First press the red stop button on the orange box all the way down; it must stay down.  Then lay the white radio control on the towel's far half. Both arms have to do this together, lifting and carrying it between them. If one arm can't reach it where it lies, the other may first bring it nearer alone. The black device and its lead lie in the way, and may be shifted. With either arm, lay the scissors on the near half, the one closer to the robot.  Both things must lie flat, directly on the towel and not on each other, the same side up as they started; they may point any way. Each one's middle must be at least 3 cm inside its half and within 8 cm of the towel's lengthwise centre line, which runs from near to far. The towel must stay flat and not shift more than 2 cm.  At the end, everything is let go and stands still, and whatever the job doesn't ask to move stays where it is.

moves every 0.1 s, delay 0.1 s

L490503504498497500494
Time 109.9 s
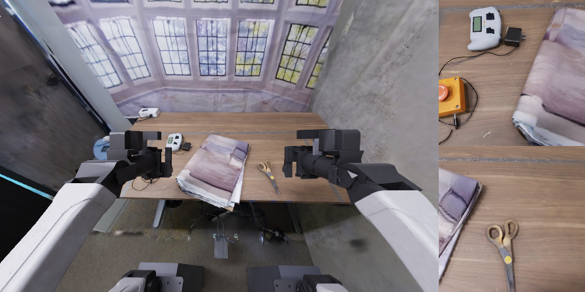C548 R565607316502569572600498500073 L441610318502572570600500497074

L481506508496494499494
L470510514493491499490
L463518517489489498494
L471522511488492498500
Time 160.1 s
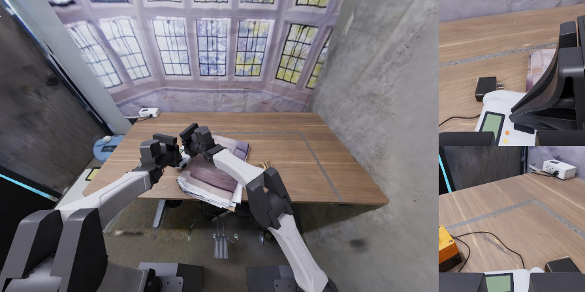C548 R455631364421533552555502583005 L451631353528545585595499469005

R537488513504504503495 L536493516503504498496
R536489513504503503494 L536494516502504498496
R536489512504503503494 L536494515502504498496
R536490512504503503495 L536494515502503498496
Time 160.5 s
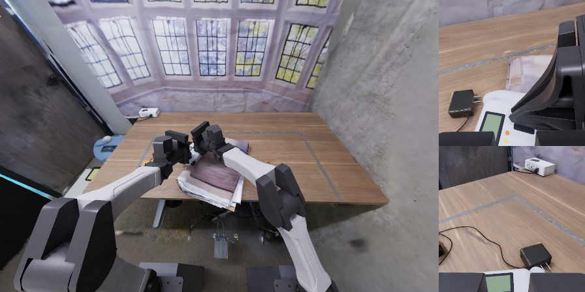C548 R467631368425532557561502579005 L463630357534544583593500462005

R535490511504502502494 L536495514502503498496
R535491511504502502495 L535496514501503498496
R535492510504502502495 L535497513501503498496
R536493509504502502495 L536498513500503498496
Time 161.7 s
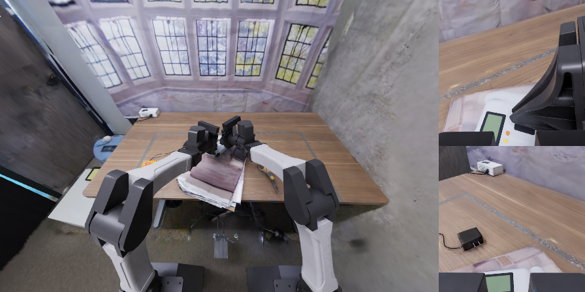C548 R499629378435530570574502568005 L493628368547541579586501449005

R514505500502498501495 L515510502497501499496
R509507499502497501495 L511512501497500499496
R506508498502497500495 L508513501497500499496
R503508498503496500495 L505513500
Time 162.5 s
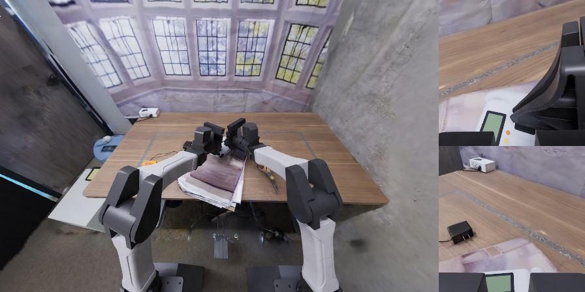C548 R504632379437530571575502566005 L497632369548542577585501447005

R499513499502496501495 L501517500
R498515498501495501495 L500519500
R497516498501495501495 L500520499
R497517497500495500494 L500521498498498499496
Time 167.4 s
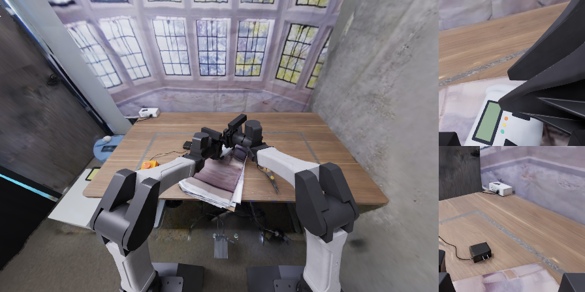C548 R500618372429519568569498573029 L493632363548540578585498448030

R561523484486517490508 L459447493512499497500
R569528480483519488505 L456456486509500499500
R562522487487517489500 L468458491509501499500
R562520486488517488504 L469456492510501499500
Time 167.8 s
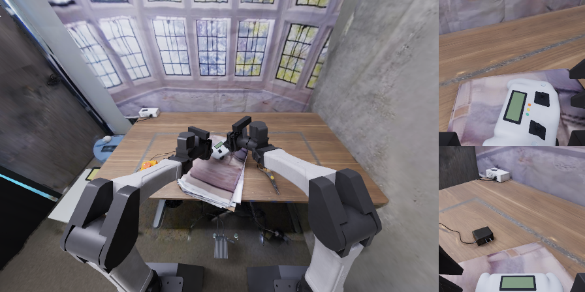C548 R508621365434530569573503569038 L480630360546541579587496451030

R563522482487517488500 L466456490510502500500
R568527475485518486500 L459458484509502500500
R562524481488516487500 L466458490510501500500
R562523480488516486500 L466458490511501501500
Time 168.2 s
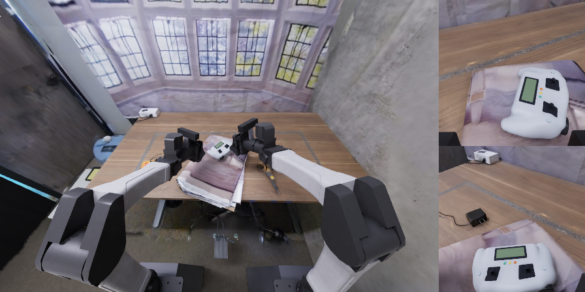C548 R516623359440541569578507563042 L470628356546542578587495451030

R563524477487516486500 L466461488510501501500
R568527471484517485500 L461463483509502501500
R561524477487515486500 L469463489510501501500
R562524475487515486509 L466462490510501502500
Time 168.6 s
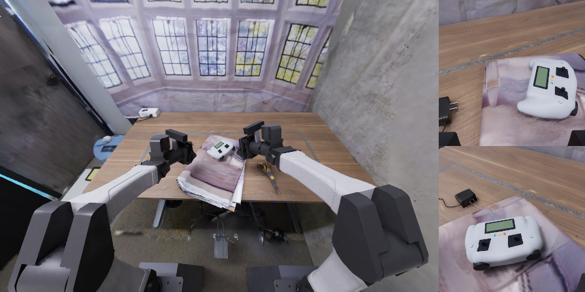C548 R525626354448552568582509556042 L459627351546543578588493452030

R563526471486514485509 L467463487510502503500
R567528465484515484500 L461465483509502503500
R560523472487513486500 L468465487509502503500
R560523470487514486500 L468466488509502503500
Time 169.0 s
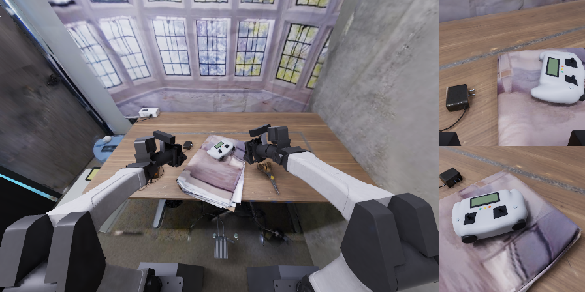C548 R534629347456562565587509549051 L449626347545545577588493453030

R561525467485514485500 L469467486509502503500
R566527462483514484500 L464466484509502503500
R568526460482514483508 L462465486510501504500
R566525460483513484508 L468465488510502504500
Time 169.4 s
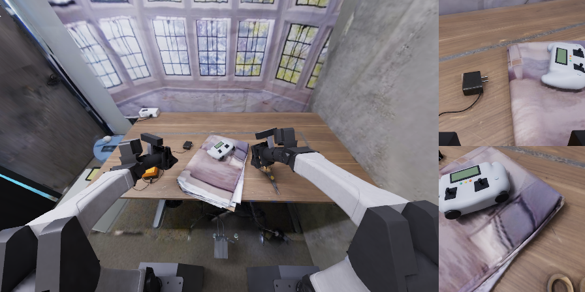C548 R545633340466573560591509540057 L437626342545547576588490454030

R559523462485512485505 L478466492510503505500
R553521464486511486500 L483465495511503505500
R546517470489509487500 L487462499512503505500
R543514473491508488500 L488459503514502506500
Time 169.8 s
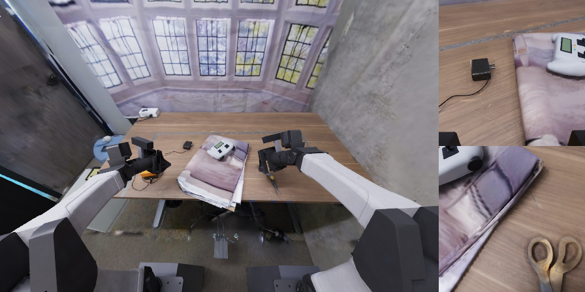C548 R551636335472579554593509535060 L434628338547549574587487453030

R541513475492507488500 L491458506514501506500
R541512476492507488500 L492457508515501506500
R540512477493507489500 L491457509515500506500
R539511478493507489500 L491456509515500506500
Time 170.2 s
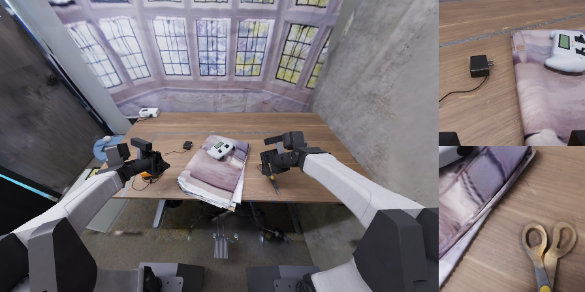C548 R554638332475582551594508533060 L434628338548549573587488452030

R539511478493507489500 L492459509514500506500
R538510478493506489500 L493469508511500504500
R536510479494506490500 L496484505506500502500
R534509481495505490500 L498498503
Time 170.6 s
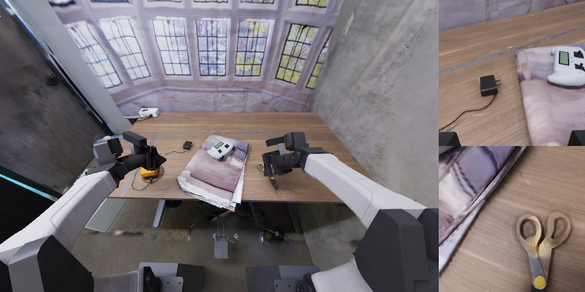C548 R556638331477584549595508531060 L432617340546542578587497450030

R532508483496505490500 L499504502
R531508483496505491500 L500504502
R530507483496505491500 L500504502
R530507483496505491500 L500504501
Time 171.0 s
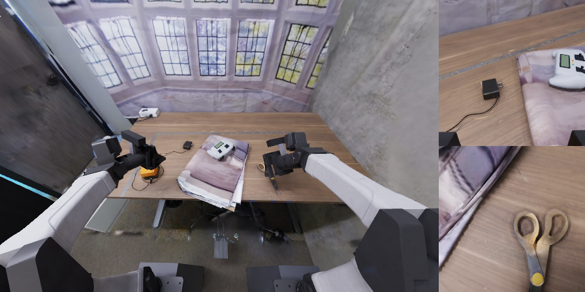C548 R558639330479585548595507530060 L432616340546541579587498450030

R526506487496504492500 L500505500
R517504492498502494500 L500505500
R508503496499501496500 L500505500
R503501498 L500505500
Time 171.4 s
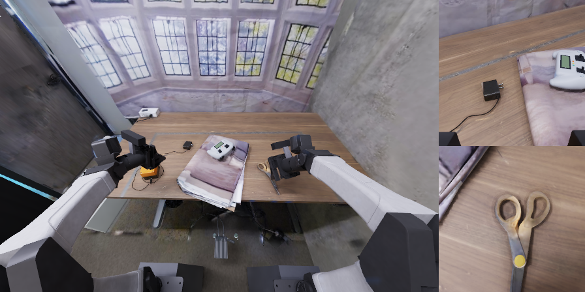C548 R564640326486588546596501527060 L432616340546541579587498450030

L500505500
R499499502 L500504500
R498499502 L500503499
R498498502
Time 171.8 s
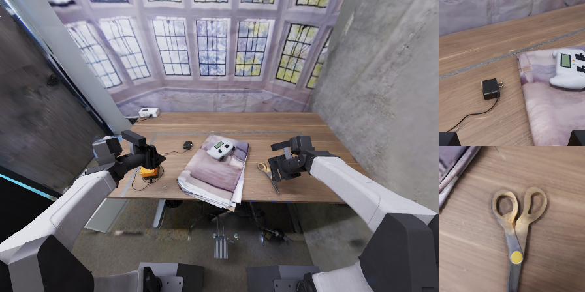C548 R565641326487588546596500526060 L432617340546541579587498451030

R498499502
R498499502
R498499502
R499498502
R499499502
R499499502
R498508512501500500505
R496517523501500500505
R496526533501501500507
R495532539
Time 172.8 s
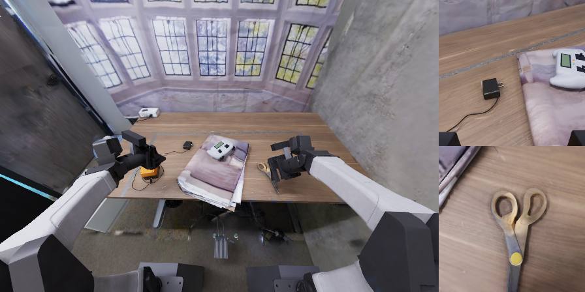C548 R565645329487589545596501526066 L432617340546541579587498451030

R493529539
R494517531
R495513528504501500500
R496514525504501500500
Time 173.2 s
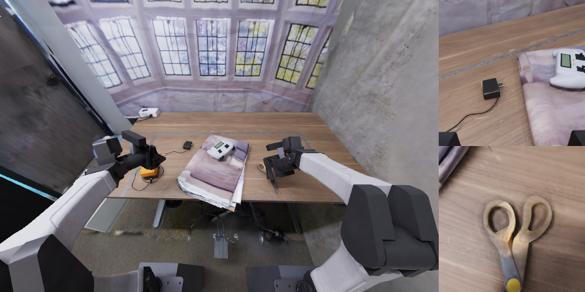C548 R564650334487589544596501526067 L432617340546541579587498451030

R496518523
R495519520
R495517516
R496515515
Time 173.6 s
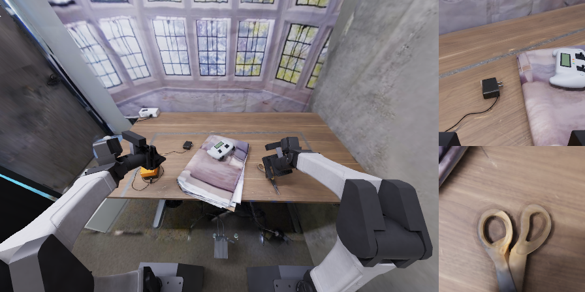C548 R564653337487588545597501526067 L432618340546541579587497451030

R496516514
R497518513
R496521511
R496520508
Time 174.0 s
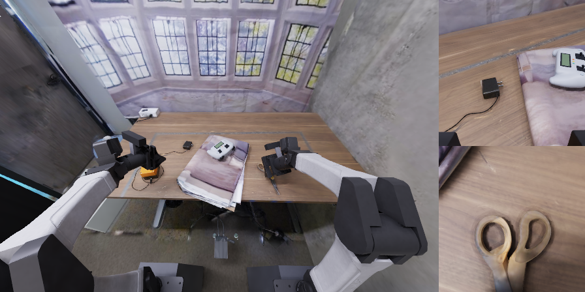C548 R564655339487587547597500526067 L432618340546542579587497451030

R496518506
R496516505
R496516504
R496516503
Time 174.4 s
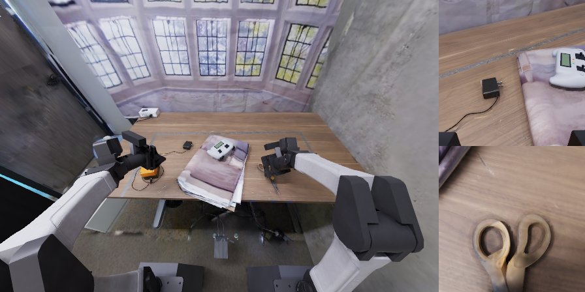C548 R564655340487587548597500526067 L432618340546542579587497451030

R496516503
R497515502
R499509501
R500503502
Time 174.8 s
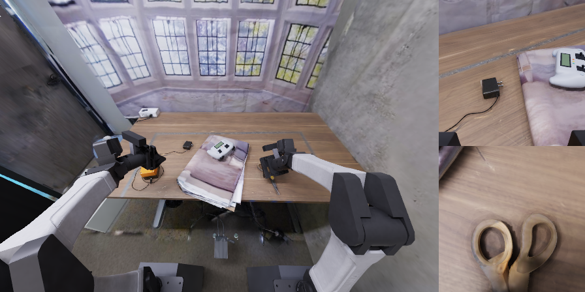C548 R563658340488588547597500526067 L432618340546542579587497451030

R500503501
R500503501
R500503501
R500503501
R500503501
R500503501
R500503501
R500503501
R500503501
R500503501500500500460
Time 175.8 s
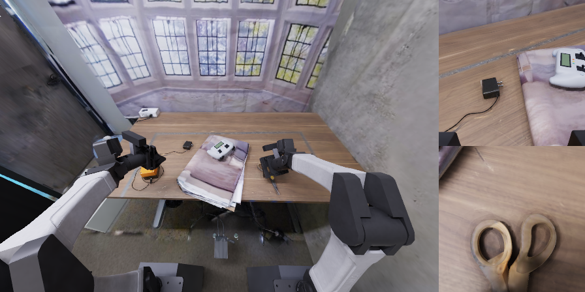C548 R563658341488587547597500525061 L432618340546542578587497451030

R500503501500500500460
R500503499499499500460
R500503495498500500464
R500503493497500500465
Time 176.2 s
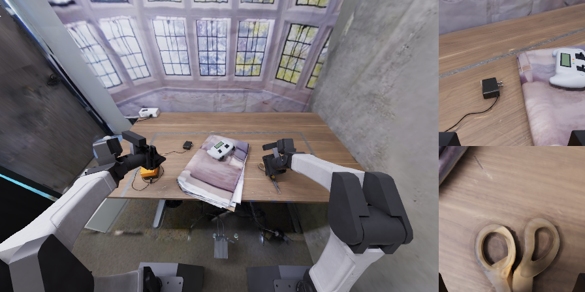C548 R563658342488586549597499525035 L432618340546542578587497451030

R501503493497500500465
R500503493497500500465
R500492494499500500490
R501480494501500500490
R501467494504500500490
R500455494506500500490
R501445495508500500490
R501435499512500500490
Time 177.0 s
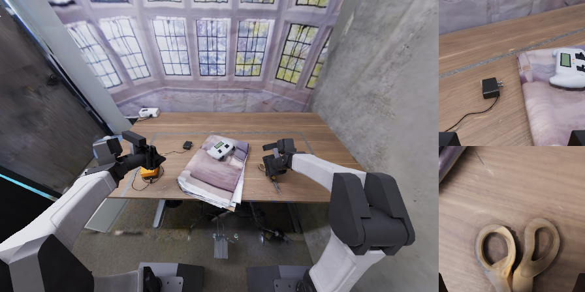C548 R563656340488587547597500525035 L432618340546542578587497451030

R501441503512500500490
R501452505511500500490
R501463505508500500490
R501468504507500500490
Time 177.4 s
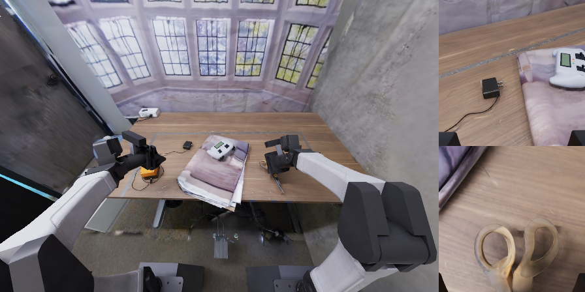C548 R563650339488586550597499525035 L432618340546542578587497451030

R501468505508500500490
R501467507509500500490
R501467508509500500490
R501471507508500500490
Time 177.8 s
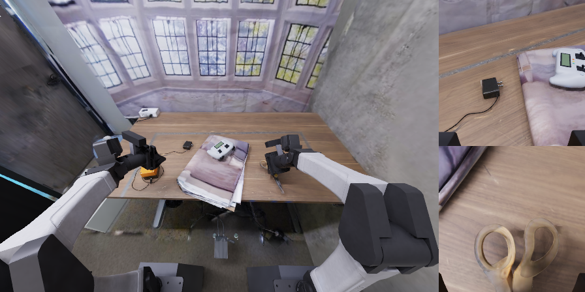C548 R563645339488584553597498525035 L432618340546542579587497451030

R501480506506500500490
R501490505
R500499502
R500502501
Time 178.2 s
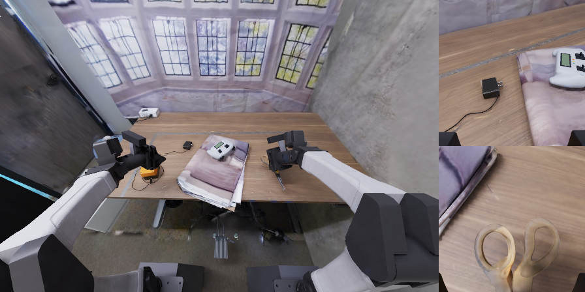C548 R563641341488582557597497525035 L432618340546542579587497451030

R500502501
R500502501
R500502501
R500502501
R500502501
R499502501
R499502501
hold
R487499500498497500490
R475496498497495499490
R462494496496492499490
R453497492494491499490
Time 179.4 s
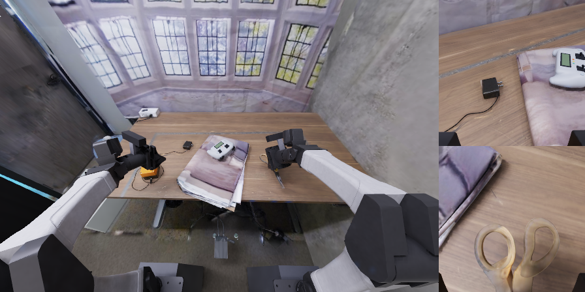C548 R557638342485580558595496530035 L432618340546542579587497451030

R456502488492493499490
R459504487491494499490
R461506486490495498490
R460507486489495497490
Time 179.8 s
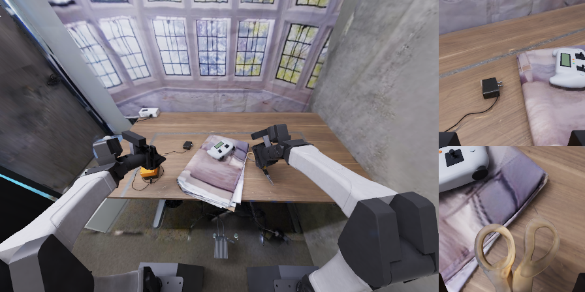C548 R542634341478581554591498540035 L432618340546542579587497451030

R472509487490497497490
R472510487491497497490
R472511486490497496490
R464510487490495496490
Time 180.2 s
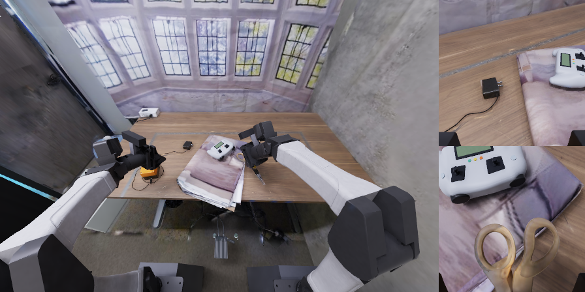C548 R531632340475583549588499547035 L432618340546542579587497451030

R471510488492496497490
R471512487493496497490
R471513486493497497490
R464513489494496497490
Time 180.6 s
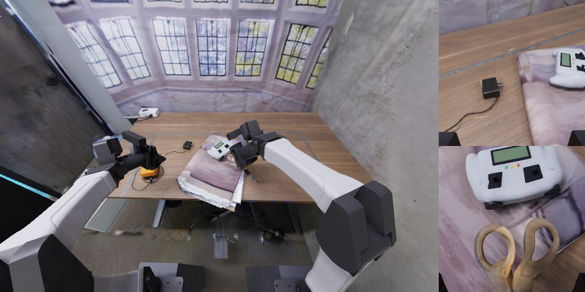C548 R520631338472585545585500553035 L432618340546542579587497451030

R470513490494496497490
R469514489495496497490
R469516490495496496490
R464516490495496496490
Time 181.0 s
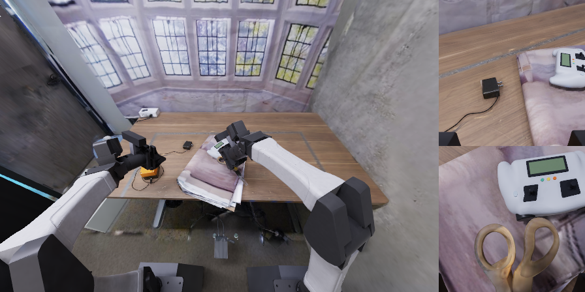C548 R508632337469585542581500559035 L432618340546542578587497451030

R471516490495497496490
R470517489495496496490
R471518490495497496490
R466518492496496496490
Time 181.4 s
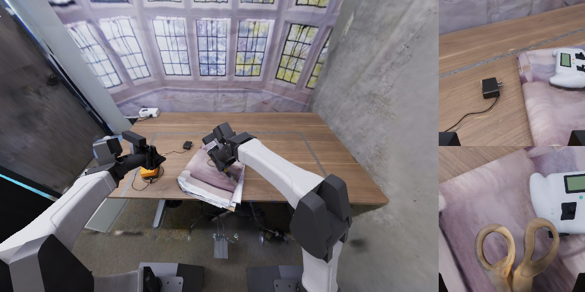C548 R494633336465585539576501565035 L432618340546542578587497451030

R462522489496494496490
R464524487496494496490
R478523489496496495490
R488524492496499495490
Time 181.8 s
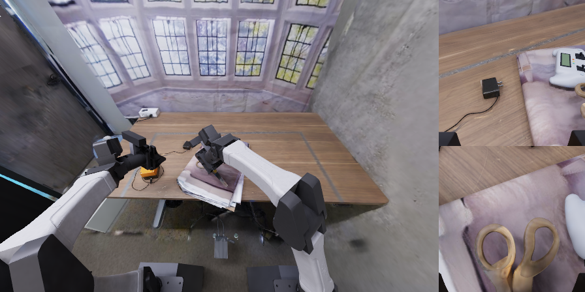C548 R482636334462585536570501571035 L432618340546542578587497451030

R494524494496501495490
R497526496497502496490
R496528495497501496490
R497529495497501497490
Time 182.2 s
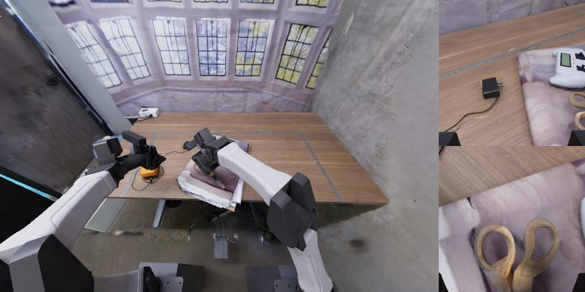C548 R481638334463586535570501571035 L432618340546542578587497451030

R498532496498501497490
R499534496498502497490
R500532495497502496490
R499529496498502497490
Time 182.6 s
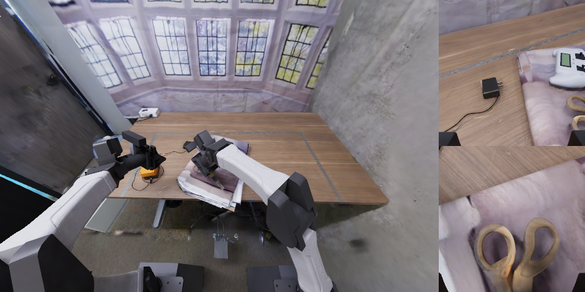C548 R481641334463586535570501571035 L432618340546542578587497451030

R499529497498501497490
R499530496498501497490
R500531495498501497490
R500530495498501496490
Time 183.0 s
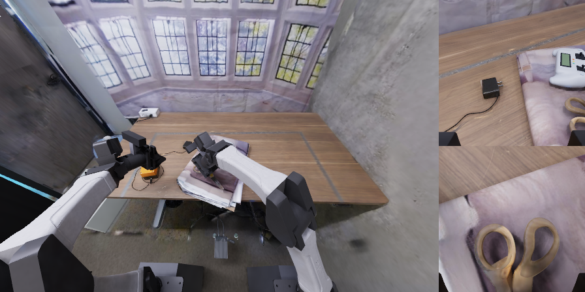C548 R481643334463586536570501571035 L432618340546542578587497451030

R501528494497501496490
R500524495498501497490
R500523495498501497490
R501523495498501497490
